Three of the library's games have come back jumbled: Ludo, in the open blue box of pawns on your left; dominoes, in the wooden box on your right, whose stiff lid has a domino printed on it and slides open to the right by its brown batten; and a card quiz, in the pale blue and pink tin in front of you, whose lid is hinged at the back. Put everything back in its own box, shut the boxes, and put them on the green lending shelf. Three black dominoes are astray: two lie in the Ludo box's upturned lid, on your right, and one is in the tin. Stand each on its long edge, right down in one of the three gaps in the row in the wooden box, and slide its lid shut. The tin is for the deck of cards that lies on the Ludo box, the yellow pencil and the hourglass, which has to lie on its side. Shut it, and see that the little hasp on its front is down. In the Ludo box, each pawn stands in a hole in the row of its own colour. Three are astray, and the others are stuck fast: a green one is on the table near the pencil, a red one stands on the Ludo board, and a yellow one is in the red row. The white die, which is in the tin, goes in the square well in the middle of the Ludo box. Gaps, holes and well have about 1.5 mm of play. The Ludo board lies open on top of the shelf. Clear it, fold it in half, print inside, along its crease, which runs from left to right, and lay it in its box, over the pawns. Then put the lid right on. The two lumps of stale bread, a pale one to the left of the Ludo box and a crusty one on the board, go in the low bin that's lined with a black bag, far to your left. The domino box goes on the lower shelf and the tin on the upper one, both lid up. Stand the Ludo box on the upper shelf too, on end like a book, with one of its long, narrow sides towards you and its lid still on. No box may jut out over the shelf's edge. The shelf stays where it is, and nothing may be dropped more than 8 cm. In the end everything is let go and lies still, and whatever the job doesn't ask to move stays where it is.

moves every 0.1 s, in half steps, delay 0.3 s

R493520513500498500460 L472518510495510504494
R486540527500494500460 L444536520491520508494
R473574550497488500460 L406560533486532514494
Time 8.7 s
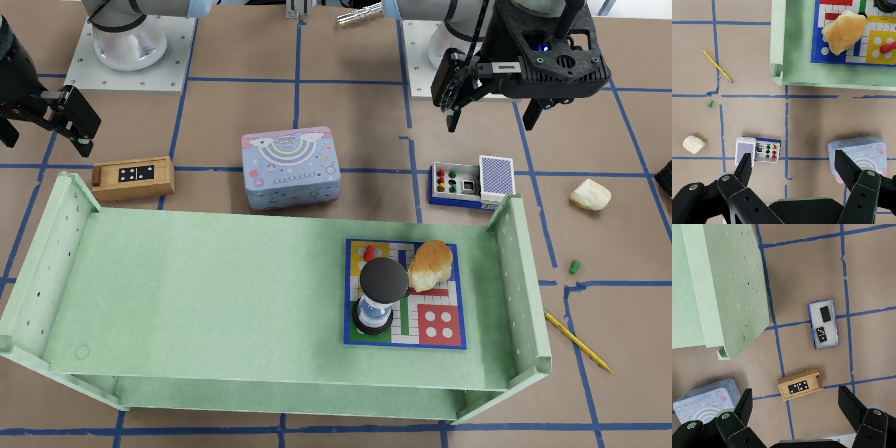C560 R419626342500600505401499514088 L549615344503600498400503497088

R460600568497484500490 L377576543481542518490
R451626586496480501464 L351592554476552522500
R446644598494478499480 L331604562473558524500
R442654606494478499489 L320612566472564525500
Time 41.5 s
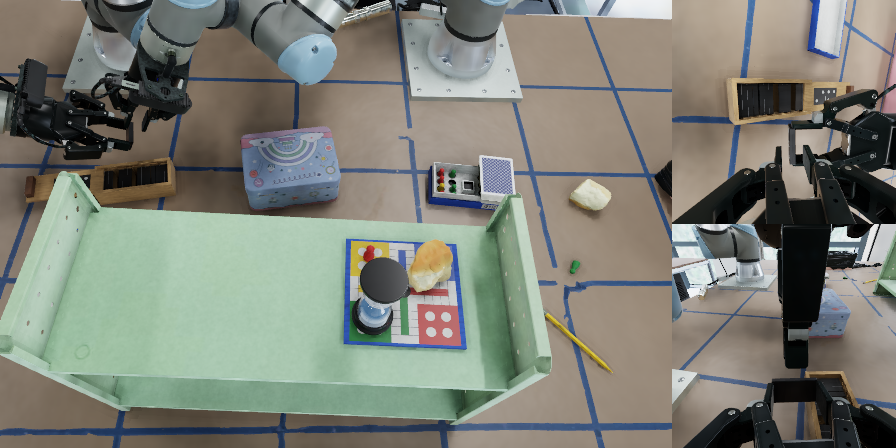C560 R414683394585550516518500402047 L418677395451587491415450484026

L494510499
L497504500500498500474
L497502500500498500474
L500502500500500500474
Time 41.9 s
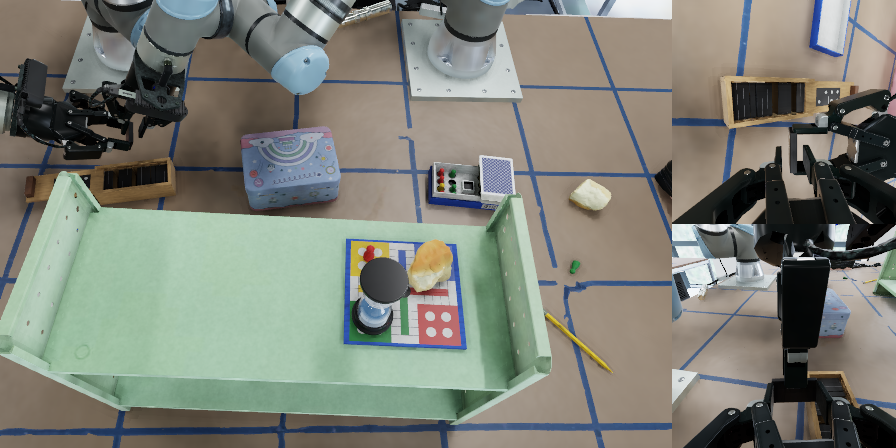C560 R414683394585550516518500402047 L415681395451586491415450483026

L500500500
L500500500500500500483
L503502500502500499494
L501502502502500499494
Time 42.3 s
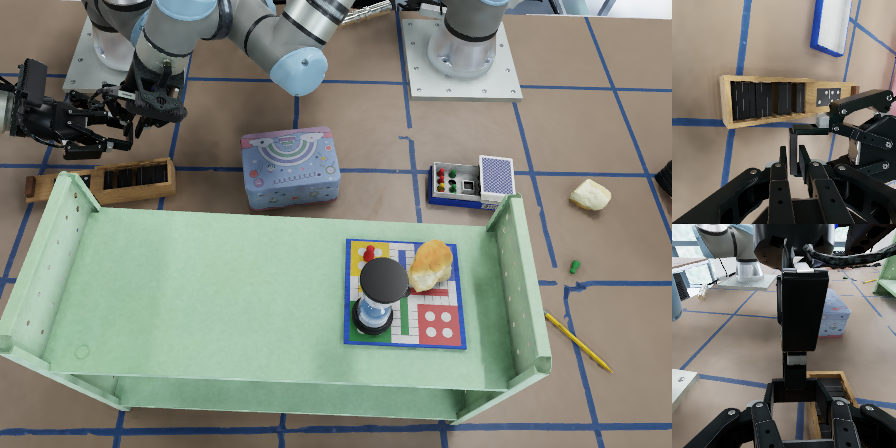C560 R414683394585550516518500402047 L415681395450586491415450483012

L501502502502500499494
L502500499
L502500499
L502500499
hold
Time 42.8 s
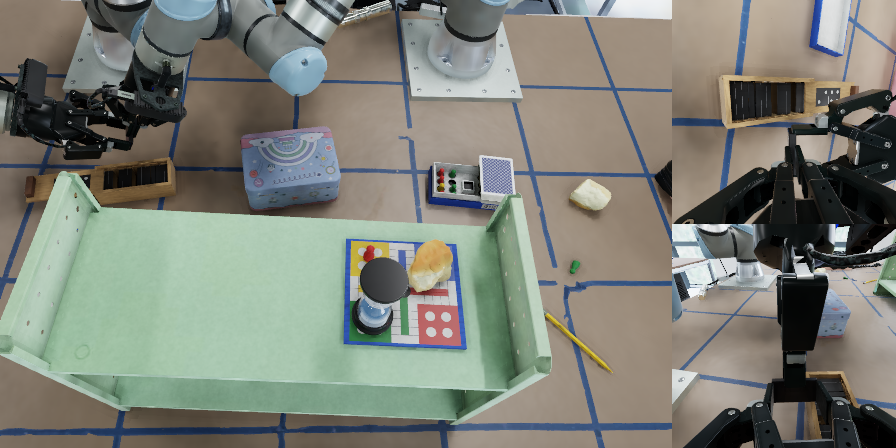C560 R414683394585550516518500402047 L415681395451586491415450483007

hold
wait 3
R500500500500500500517
R500500500500500500517
R500500500500500500517
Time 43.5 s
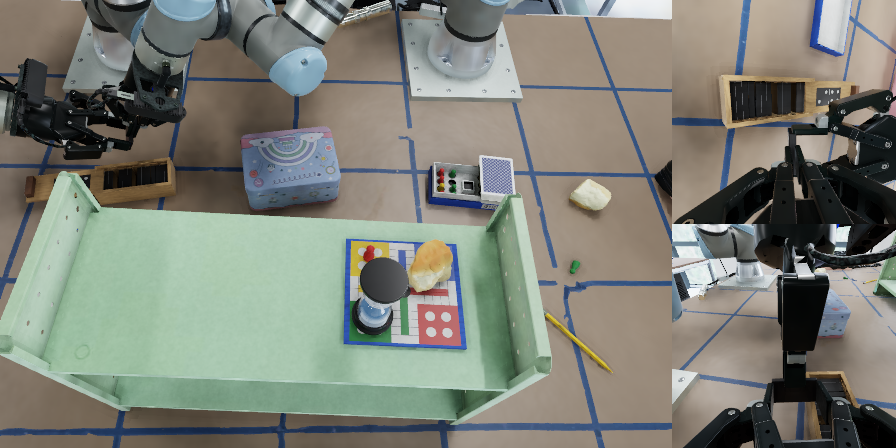C560 R414683394585550516518500402047 L415681395451587492415450483007

R500500500500500500517
R500500500500500500514
hold
hold
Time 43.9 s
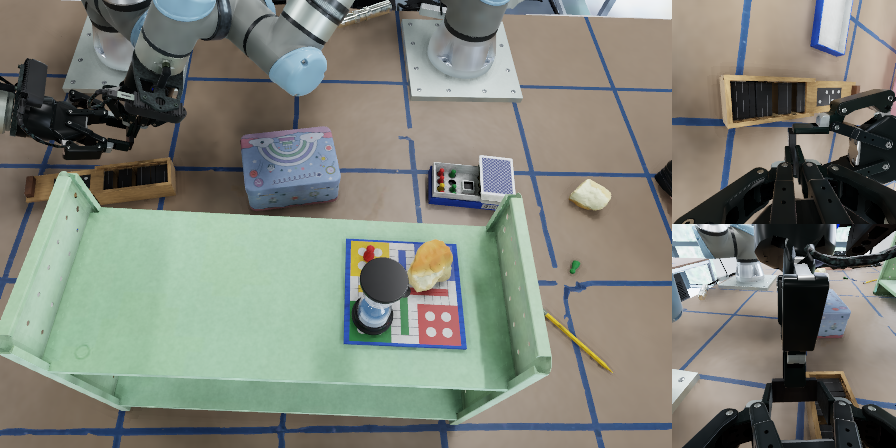C560 R414683394585550516518500402057 L415681395451587492415450483007

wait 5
R485490497
R468480492
R446468490
R430458487
R427458487
R432460489
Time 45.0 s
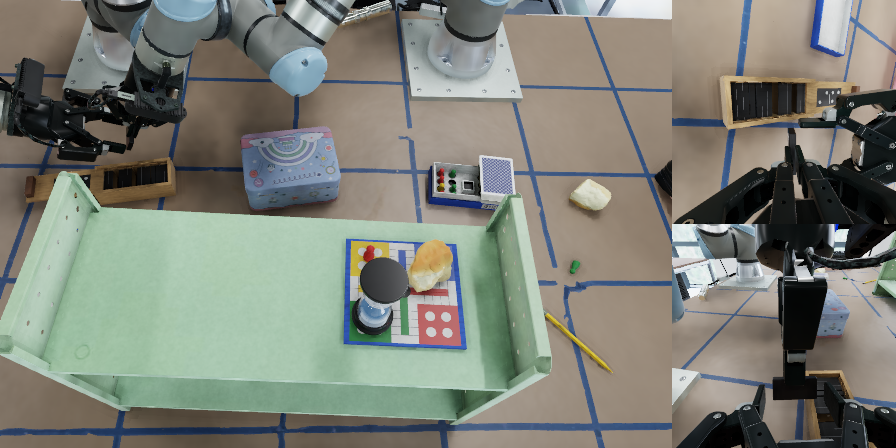C560 R412682394585550516518500402064 L415681395451587492415450483007

R451472491
R468482495
R483490498
R492494499
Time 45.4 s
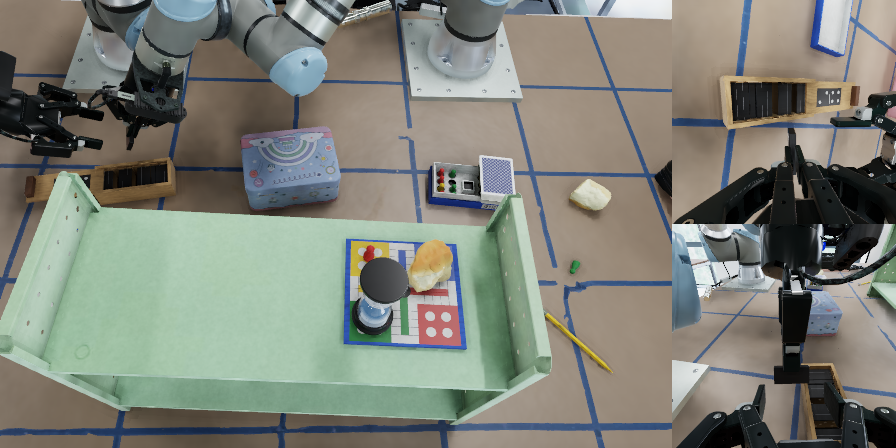C560 R404677392585550516518500402064 L415681395451587492415450483007

R497498500
hold
hold
hold
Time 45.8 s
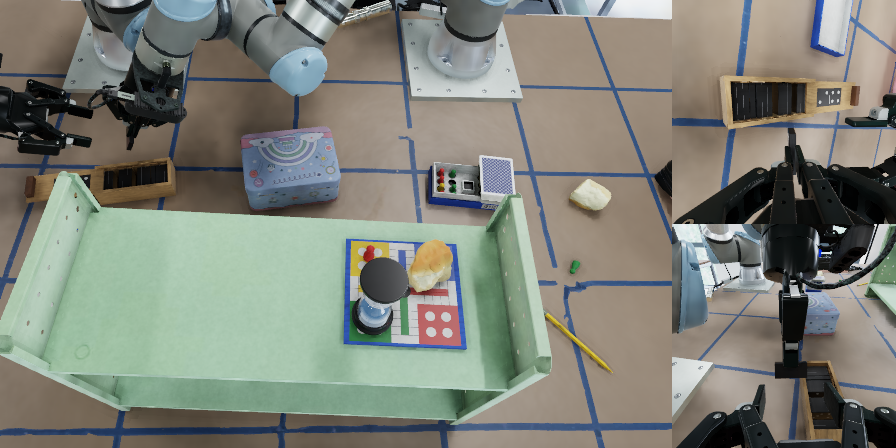C560 R401675392585550516518500402064 L415681395451587492415450483007

R476486496 L502510483507500502493
R452472492 L505518465514500504493
R434462489 L506526444522500505493
R426456488 L508536427529500507493
R441466491 L508538424531500506493
R461476493 L508536427531498506493
R476486496 L506536447522498505493
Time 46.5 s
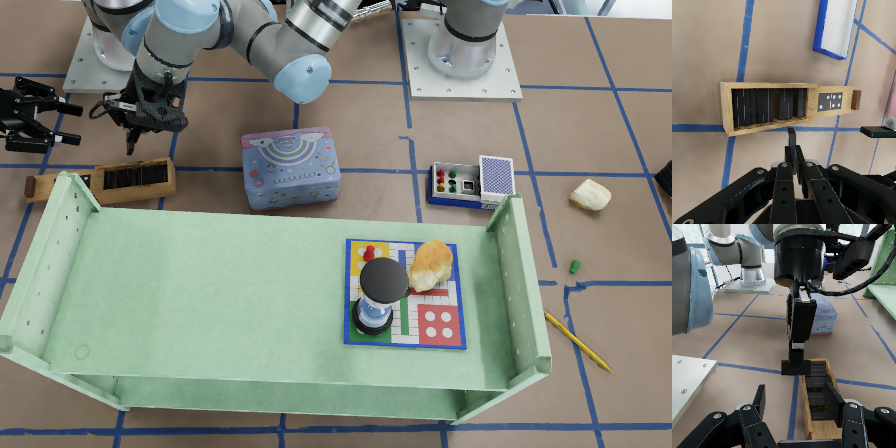C560 R397673391585550516518500402064 L415682391450586496416450481007

R489494499 L504534463515500503493
R494498499 L502530480508500501493
L501526489
L501518492
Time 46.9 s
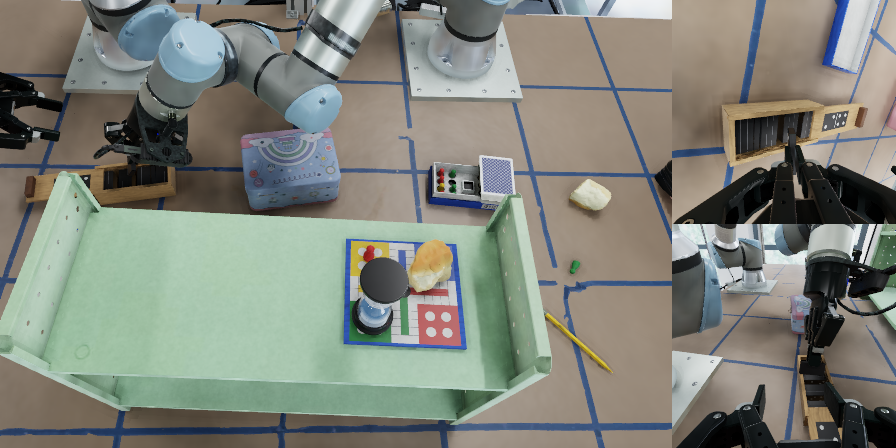C560 R391669390585550516518500402064 L416686383447585505417450474007

L501514492
L501508492
L501506494
L500508497489500499493
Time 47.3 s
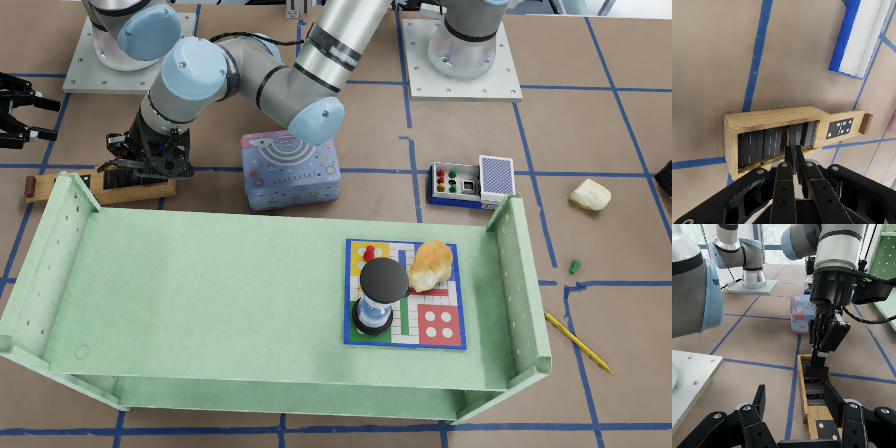C560 R390669390585550516518500402064 L417689381447585508417451473007

L500512503476500496493
L498516504465500492493
L501520507458500490493
L499518506467500494493
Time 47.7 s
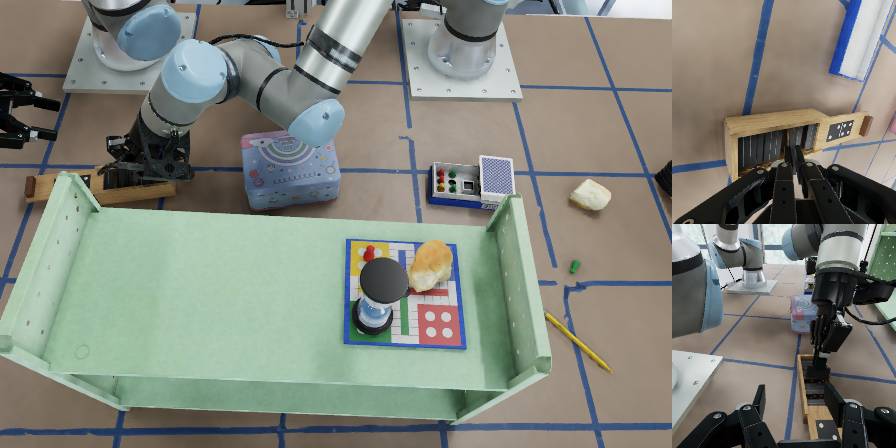C560 R390669390585550516518500402064 L417689380447585507417451474007

L500516503476500496493
L500510503486500499493
L500510503493500498493
L503510503
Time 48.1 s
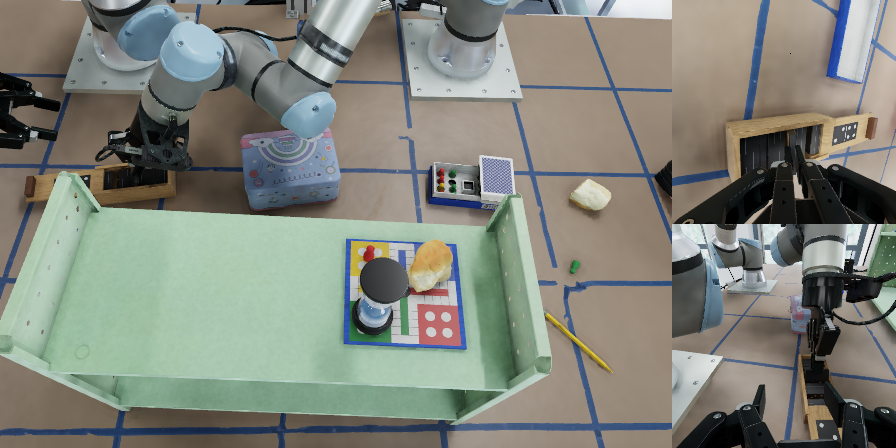C560 R390669390585550516518500402064 L417692381450586494416450481007

L504508502
L505508503
L507506502
L505506503
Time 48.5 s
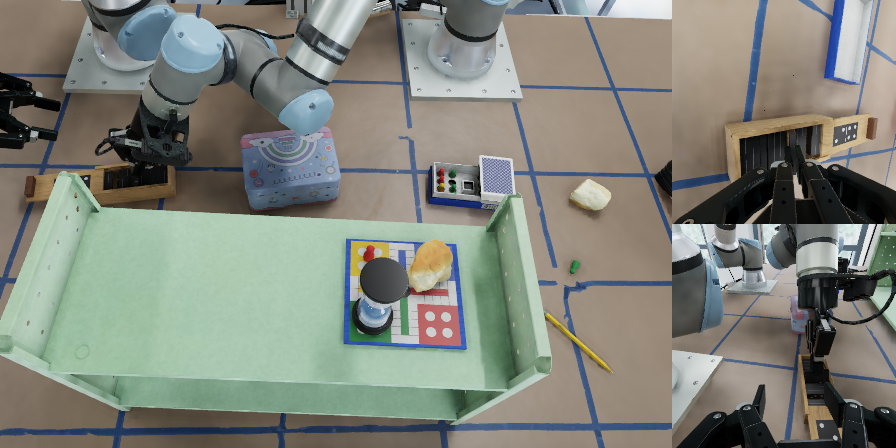C560 R390669390585550516518500402064 L416692381451586490415450483007

L504504502
L500502500505500481493
L496502498508500462493
L493500498512500444493
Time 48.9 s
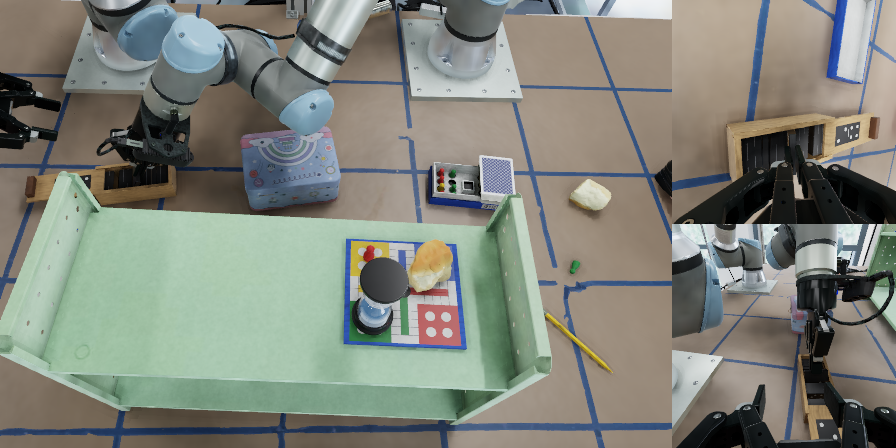C560 R391669390585550516518500402064 L417693381451587490415450483007

L492500499513500430493
L493504501515500423493
L493504501515500421493
L494508502512500439493
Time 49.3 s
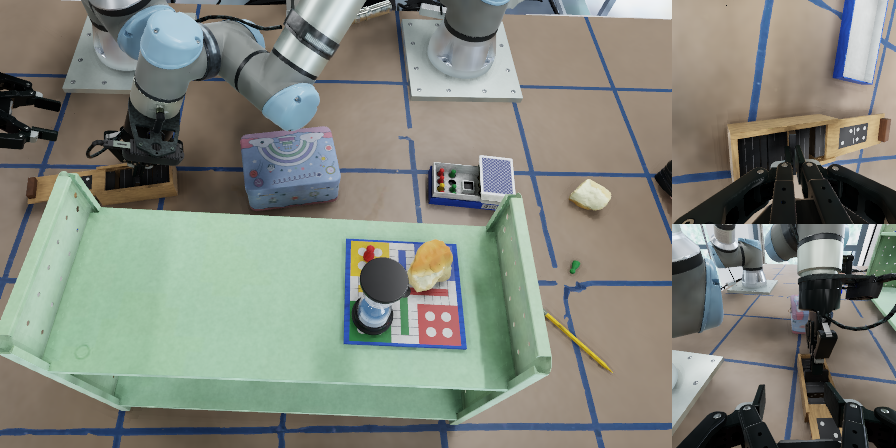C560 R391669390585550516518500402064 L417693381462592492410461482007

L497512503509502457493
L500516503505502475493
L500520503503500487493
L501518502502500493493
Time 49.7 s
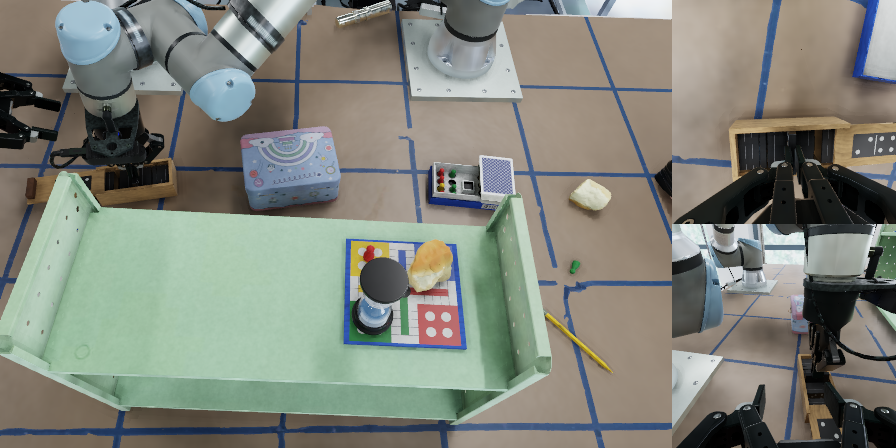C560 R391669390585550516518500402064 L416693380492600498402491480007

L500514500
L500512500502500499514
L500508500500500500508
L500508500500500500508
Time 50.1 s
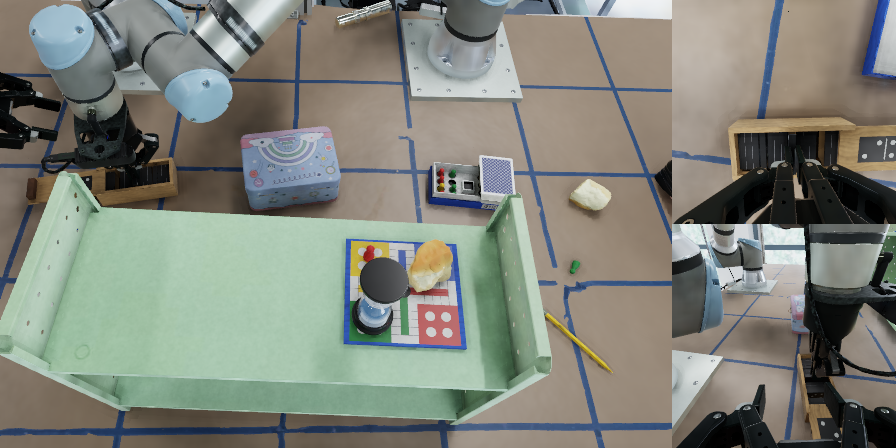C560 R391669390585550516518500402064 L416694381499600500402499480007

L500506500500500500508
L501506502
L501506502
L501504502
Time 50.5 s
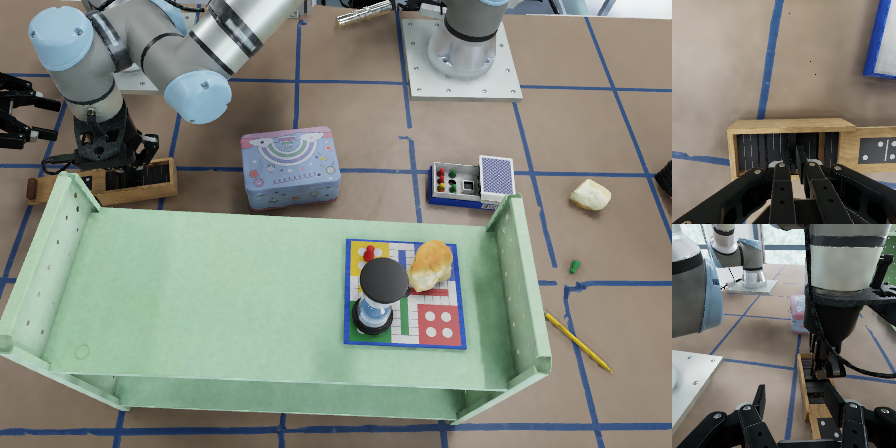C560 R391669390585550516518500402064 L415695380499600500402499480015

hold
hold
hold
hold
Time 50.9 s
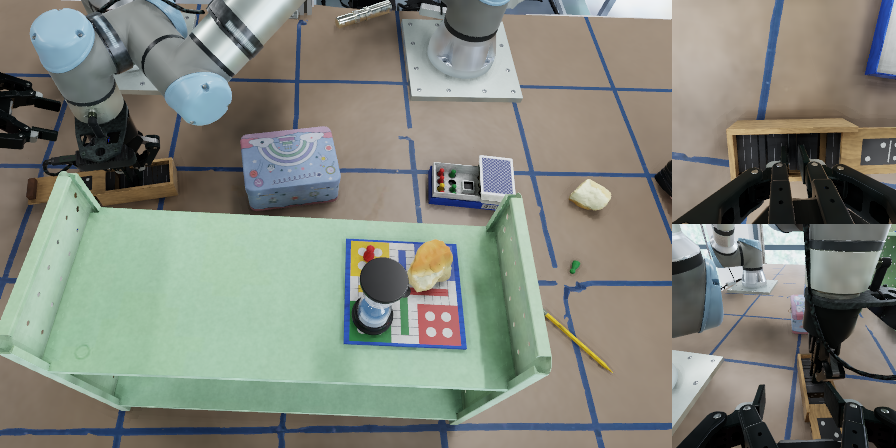C560 R391669390585550516518500402064 L416696381500600500402500480015

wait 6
L500470500
L501442502
R522494490500512516460 L547428511489522506515
R545490479502522532460 L592420521480544514515
R582482465503540554460 L642426532470568520515
R610476452505552573490 L676432540462582526515
R637480456508566586473 L696436545459592528507
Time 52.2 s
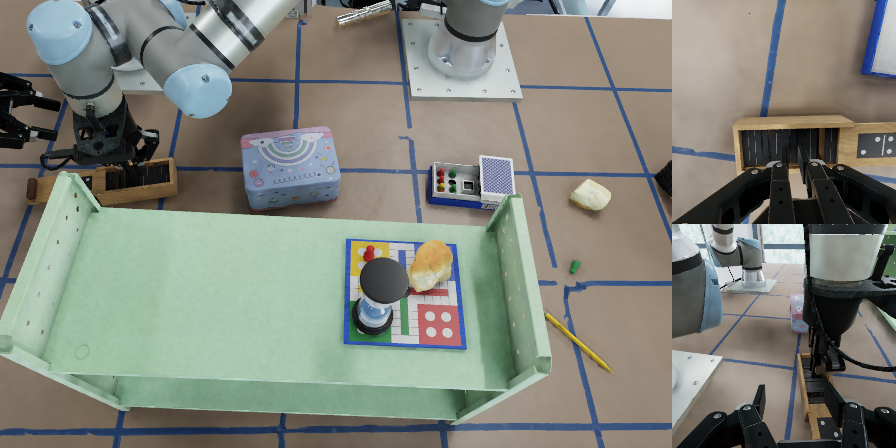C560 R391669390585551515517500401064 L417691381499600499402499483015

R658484463510576592489 L708440550456596528500
R669500489511582584500 L713446554454598529500
R676512514513586577500 L715452555454598529500
R684528539513590561500 L716462557453598531500
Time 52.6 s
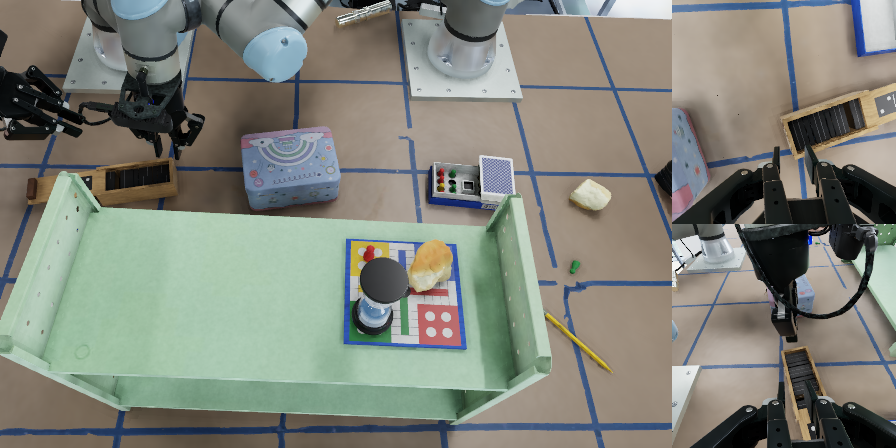C560 R403667385568573502497506400024 L436683385487598488402489515030

R690540557512594550500 L717472558453598531500
R697548572506598533500 L716482560453598531500
R705554581499602518500 L716488560453598531500
R710558587490604503500 L706492560453594531500
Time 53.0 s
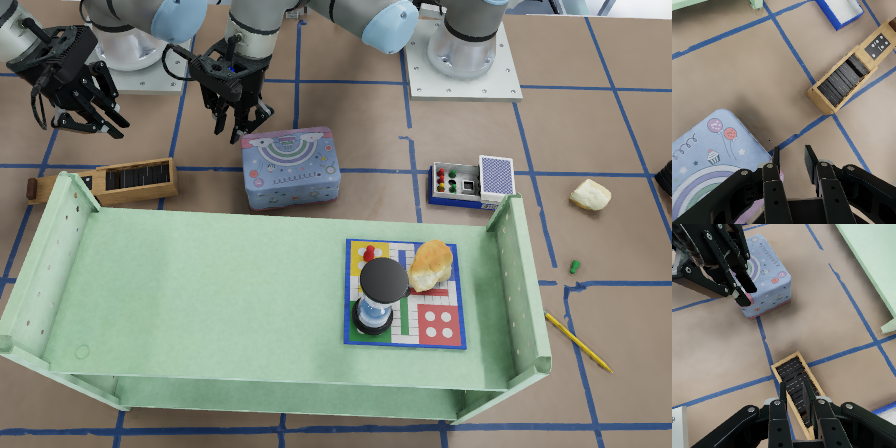C560 R420668384542590492468506405021 L462677391468593480418484555030

R715560594480606491500 L695494556456590528500
R678550580479586486500 L650496546463570525500
R680550583467586478500 L630498539468560521500
R684550588457586473500 L612498533472554520500
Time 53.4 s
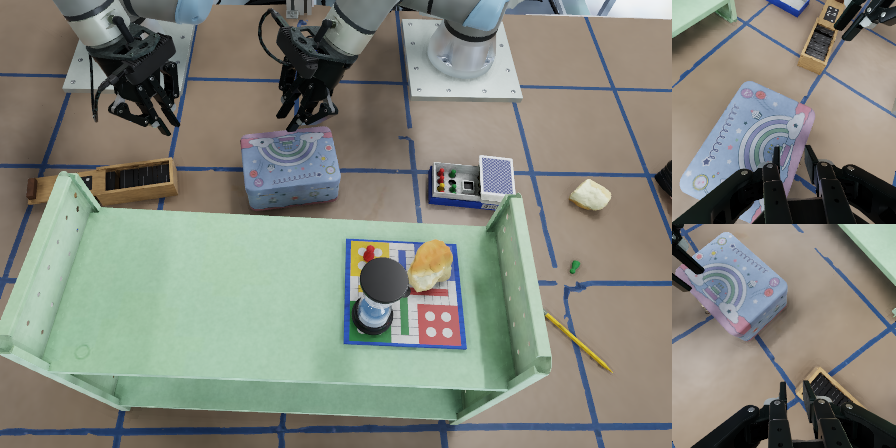C560 R438673390527595483440503420021 L487675398449584481448488585030

R681550587446586469500 L579498524479538515500
R683548589438584468500 L550498514485524510500
R664542581439576469500 L528498509492512506500
R646536575440568471500 L514500504495506504500
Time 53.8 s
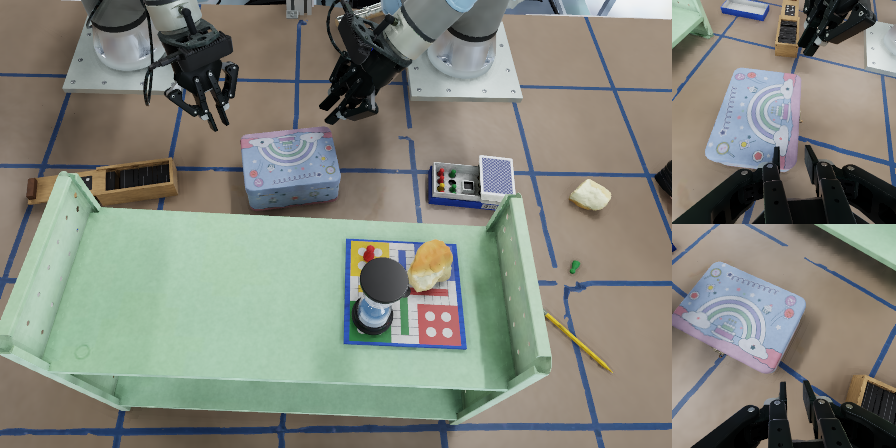C560 R457679398522591465418498443021 L504675403438577486473496596030

R612526562453550477500 L505500503
R575516545466532481500
R542508530480516488500
R521504516489508493500
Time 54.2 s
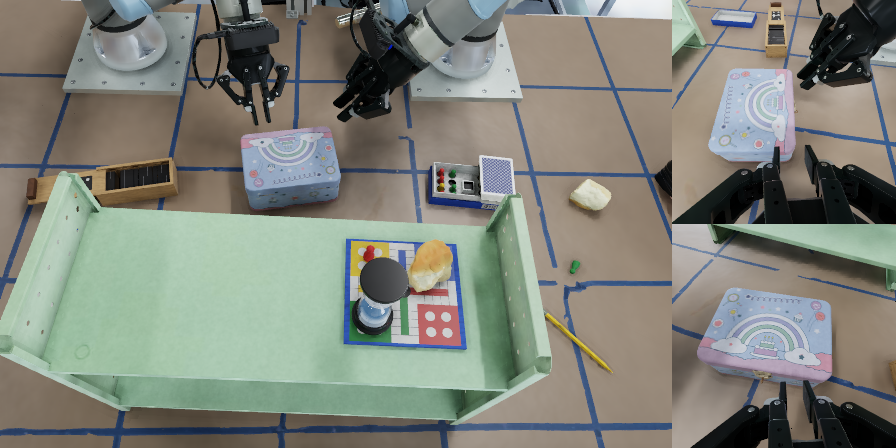C560 R475684405515579441405496470021 L509674404435575487481500598030

R509502508495504497500
R504502505
hold
hold
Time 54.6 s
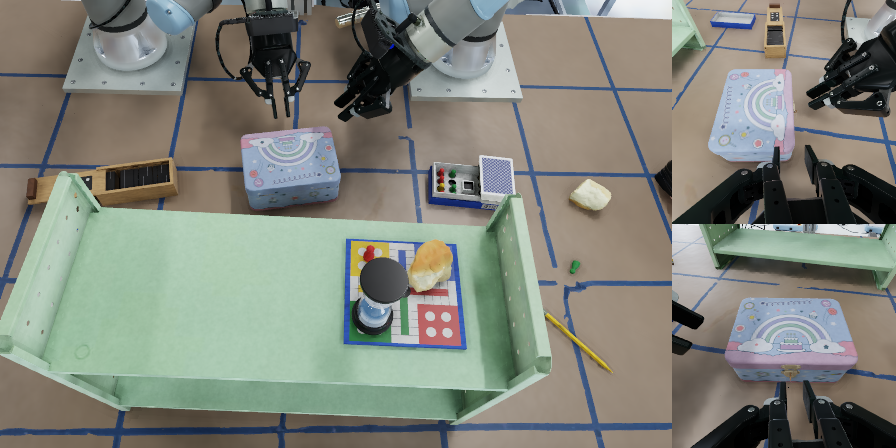C560 R482685409513571431402500481021 L509674404434574487481500598030

hold
hold
hold
R501522489501502502500
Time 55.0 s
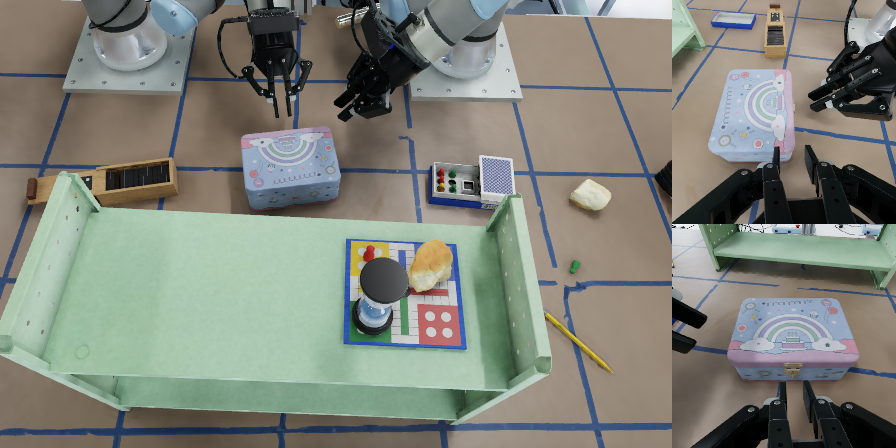C560 R483685410513570430402500482021 L509674404434574487481500598030

R501542479
R505554471501506502500
R505558465
R506546467
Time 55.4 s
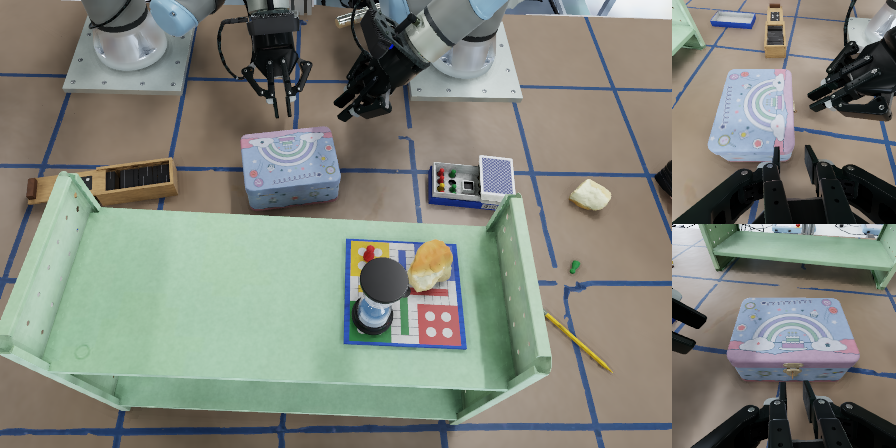C560 R482686410513571430402500482021 L509675404434574487481500598030

R506534469
R505522475
R504514479
R503508487
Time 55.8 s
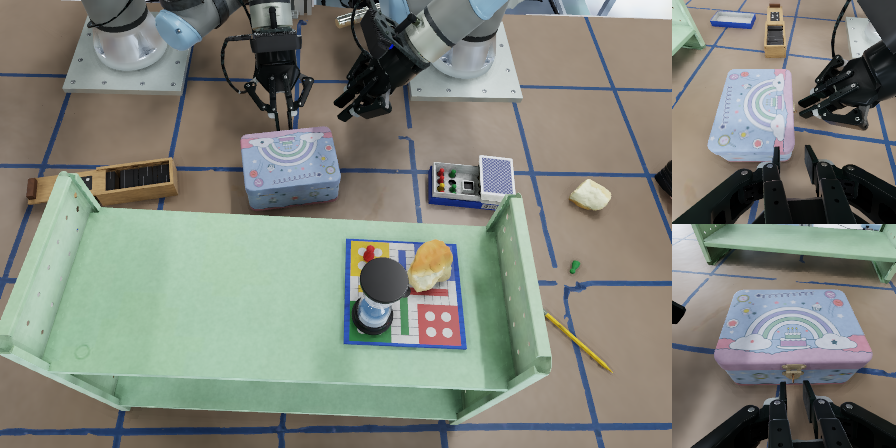C560 R483692406511571430401499484021 L509675404434574487481500598030

R501504492
R502502496
hold
R502500499499500498479
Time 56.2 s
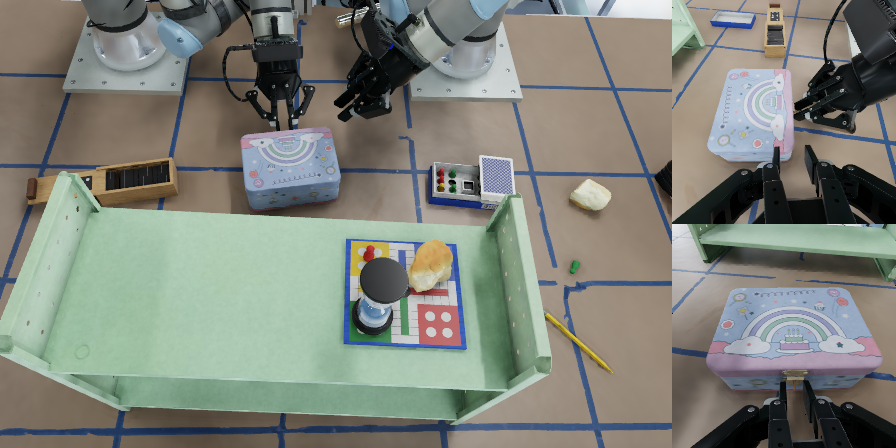C560 R483694403511571430401499484021 L509675404434574487481500598030

R500500500500500500479
R500500500500500500479
hold
R500500500500500500483
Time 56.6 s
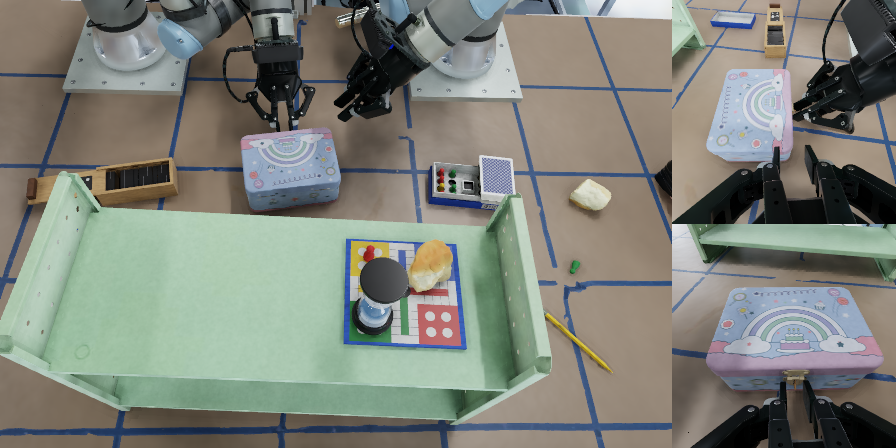C560 R484694403511571430401499484021 L509674404434574487481500598030

R500500500500500500483
R500500500500500500483
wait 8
R500500503511500501490
R498498504523500502490
R498498507532500505490
R498496507541500506490
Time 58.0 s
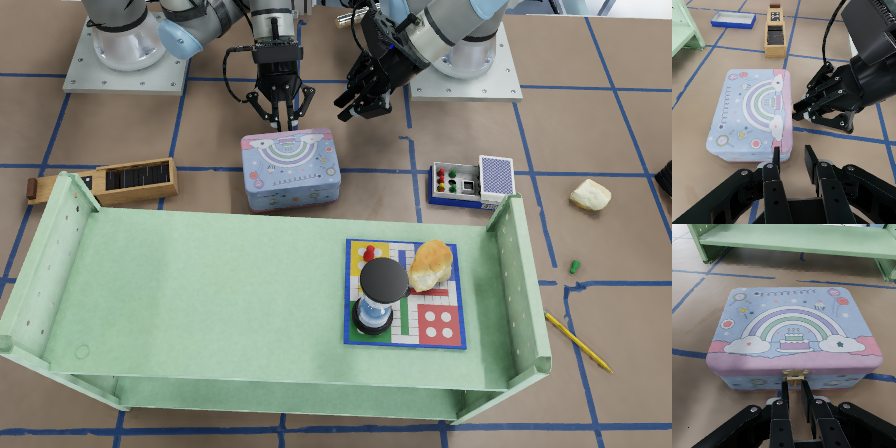C560 R484694403511571430401500484018 L509674404434574487481500598030

R499496508543500506490
R498494510546500506490
R498494510546500506490
R498494510548500508490
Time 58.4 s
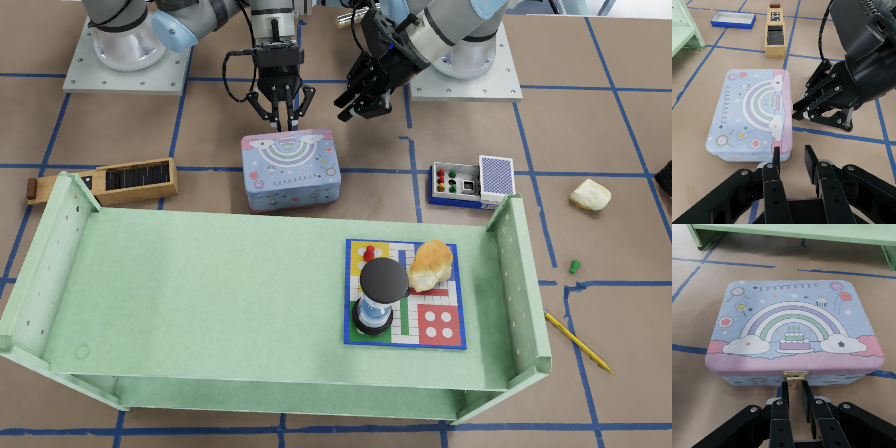C560 R484694403510579439401500484018 L509674404434574487481500598030

R498492510550500508490
R498492510552500510490
R498490510557500510490
R498490510562500509490
